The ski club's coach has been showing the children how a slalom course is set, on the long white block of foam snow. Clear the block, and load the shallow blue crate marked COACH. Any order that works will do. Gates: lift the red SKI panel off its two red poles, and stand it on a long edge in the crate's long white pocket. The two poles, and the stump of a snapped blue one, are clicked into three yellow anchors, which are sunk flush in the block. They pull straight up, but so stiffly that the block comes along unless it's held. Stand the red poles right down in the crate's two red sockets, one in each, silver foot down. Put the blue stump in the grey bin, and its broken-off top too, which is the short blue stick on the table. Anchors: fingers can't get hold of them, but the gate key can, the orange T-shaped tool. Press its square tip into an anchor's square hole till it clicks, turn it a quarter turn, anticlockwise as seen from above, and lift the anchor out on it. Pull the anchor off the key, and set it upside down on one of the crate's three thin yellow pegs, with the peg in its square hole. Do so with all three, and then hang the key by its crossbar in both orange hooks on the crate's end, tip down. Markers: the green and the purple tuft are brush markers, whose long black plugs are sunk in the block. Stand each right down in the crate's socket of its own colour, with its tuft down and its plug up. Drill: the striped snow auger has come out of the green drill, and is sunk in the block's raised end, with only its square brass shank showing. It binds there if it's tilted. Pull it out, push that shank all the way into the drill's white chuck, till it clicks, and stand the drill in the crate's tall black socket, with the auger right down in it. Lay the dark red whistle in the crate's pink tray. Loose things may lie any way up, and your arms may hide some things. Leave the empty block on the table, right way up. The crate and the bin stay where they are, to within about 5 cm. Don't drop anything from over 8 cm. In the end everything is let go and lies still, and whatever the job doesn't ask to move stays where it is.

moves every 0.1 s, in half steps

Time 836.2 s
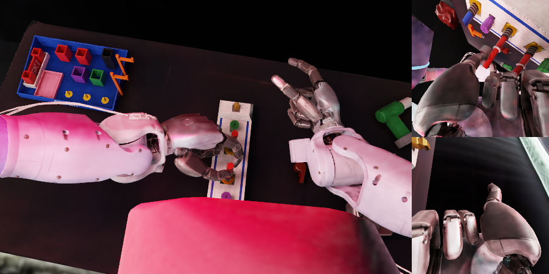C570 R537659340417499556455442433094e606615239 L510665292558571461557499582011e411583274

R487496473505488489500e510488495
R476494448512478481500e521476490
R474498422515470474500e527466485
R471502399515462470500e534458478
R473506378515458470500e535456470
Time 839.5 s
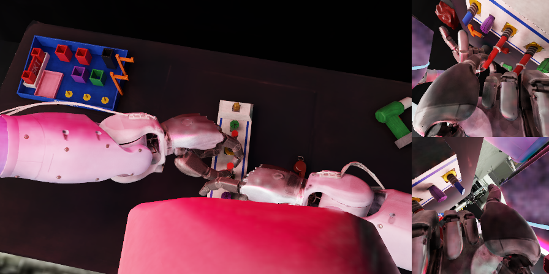C570 R506669270433565464547500412082e613606235 L510665292558571461557499582011e411583274

R498506500500500500460
R500508500500500500461
R500508500500500500480
R498508500500500500492
R498508500
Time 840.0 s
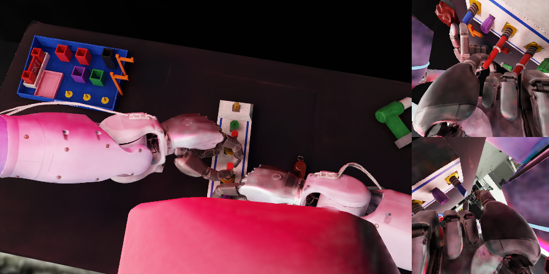C570 R506671270433565464547500412029e612607236 L510665292558571461557499582011e411583274

R500518500
R500526500
R500528500
R500524500
R500516498500500500495
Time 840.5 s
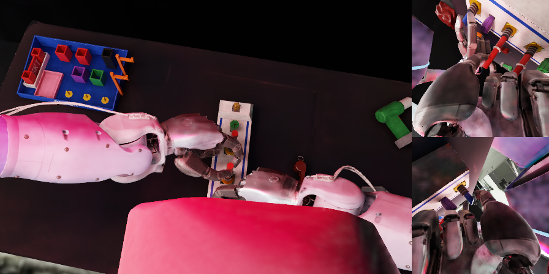C570 R506677270433565464547500412029e611610237 L510665292558571461557499582011e411583274

R500510498500500500495
R500504500500500500473
R500502500500500500475
R500500500500500500492
R500500500500500500492
R500500500500500500492
R500496500
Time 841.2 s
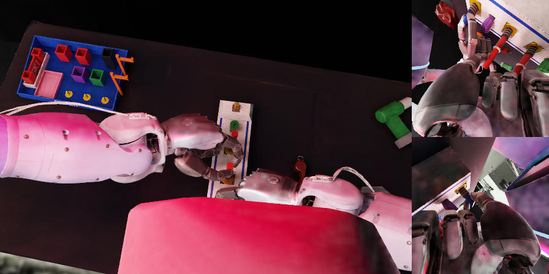C570 R506677270433565464547500412010e610610237 L510665292558571461557499582011e411583274

R500492500
R500488500
R500486500
R498460500
R500436500
